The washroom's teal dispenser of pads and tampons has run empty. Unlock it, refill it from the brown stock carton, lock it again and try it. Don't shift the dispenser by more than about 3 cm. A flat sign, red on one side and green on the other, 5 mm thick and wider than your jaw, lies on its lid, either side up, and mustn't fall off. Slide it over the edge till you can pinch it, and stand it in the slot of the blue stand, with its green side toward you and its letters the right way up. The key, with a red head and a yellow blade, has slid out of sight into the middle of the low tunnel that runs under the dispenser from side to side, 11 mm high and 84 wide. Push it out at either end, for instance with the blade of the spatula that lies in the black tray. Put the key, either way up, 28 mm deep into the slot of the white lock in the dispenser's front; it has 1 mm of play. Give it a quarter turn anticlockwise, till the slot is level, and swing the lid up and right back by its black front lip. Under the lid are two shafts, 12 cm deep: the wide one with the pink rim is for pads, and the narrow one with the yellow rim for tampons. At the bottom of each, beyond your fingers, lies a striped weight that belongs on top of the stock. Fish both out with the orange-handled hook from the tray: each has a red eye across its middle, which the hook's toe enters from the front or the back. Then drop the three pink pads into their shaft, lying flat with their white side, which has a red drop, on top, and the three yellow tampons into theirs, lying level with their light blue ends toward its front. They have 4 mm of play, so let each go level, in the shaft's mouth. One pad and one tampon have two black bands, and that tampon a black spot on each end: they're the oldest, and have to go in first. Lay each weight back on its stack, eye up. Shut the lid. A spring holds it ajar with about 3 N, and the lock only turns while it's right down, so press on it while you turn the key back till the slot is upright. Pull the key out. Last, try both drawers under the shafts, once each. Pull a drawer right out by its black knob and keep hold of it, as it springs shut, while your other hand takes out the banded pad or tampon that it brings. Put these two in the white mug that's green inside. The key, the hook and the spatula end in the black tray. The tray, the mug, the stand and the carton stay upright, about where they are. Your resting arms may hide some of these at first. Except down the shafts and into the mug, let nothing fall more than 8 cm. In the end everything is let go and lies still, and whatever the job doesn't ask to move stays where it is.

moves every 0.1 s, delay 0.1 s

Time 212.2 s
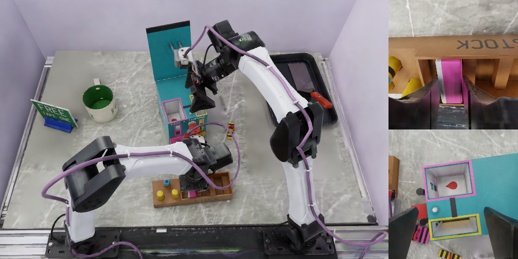C560 R503692385425564486486505599087 L505734332495596527599502513025

R591521468468548467500 L503449499503510501490
R585522471469553466500 L507445497505519502490
R571528472471559467500 L519452495511538505490
R559530475474562468500 L528461493515553508490
R541534477479566470500 L536472501520563512490
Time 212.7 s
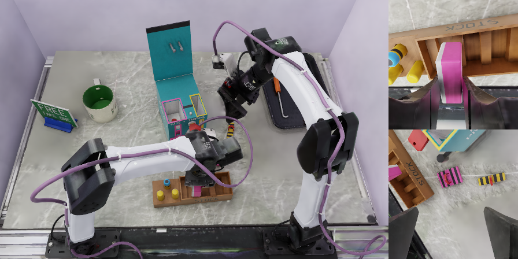C560 R535698377449586499548529583087 L510720331499595532600503494025

R527534482485568471500 L541480511523568515490
R508535485490568473500 L545490530526568519490
R493536485494567475500 L549495544529569520490
R482532486496554480500 L552497560532567521490
R480528486497543485500 L554497571534566521490
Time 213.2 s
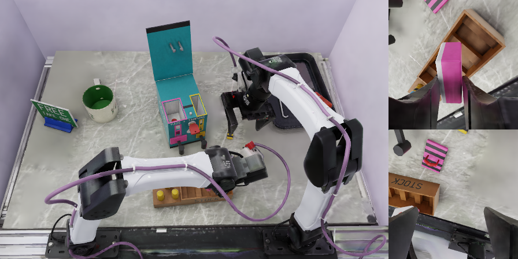C560 R542708368484598508596514523087 L523718334512587548564530429025

R488518492499528491500 L550498577533559521490
R496516495498517494500 L545500581532552520490
R502515495497510495500 L531499567524537516490
R503513496497506496500 L521498549517525511490
R503513495497504496500 L515492527511515505490
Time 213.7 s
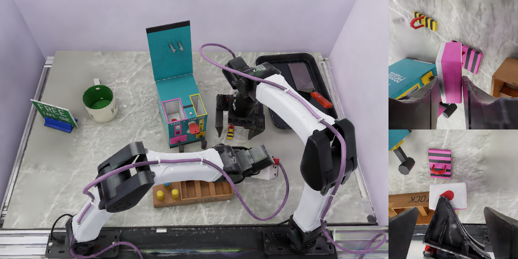C560 R537711366493599512600508495087 L534725357523578559503560420025

R504513494497502496500 L514488516508509500490
R504513494496501496500 L512488511506505498490
R503511494497501496500 L510489508504503497490
R501507497498500497500 L509491507503502497490
R501506497498500498500 L508491507503501497490
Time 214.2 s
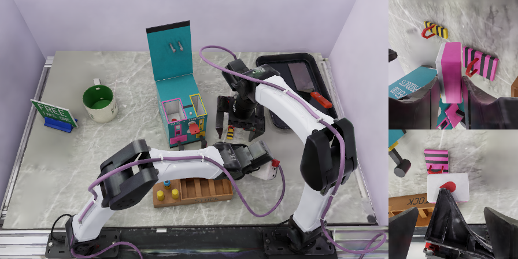C560 R538713366495599511600506493087 L536724361525575561492564424025

R501505498 L508491506503501497490
R501504499 L507493505502501497490
L505494504
L503497502
L500499501
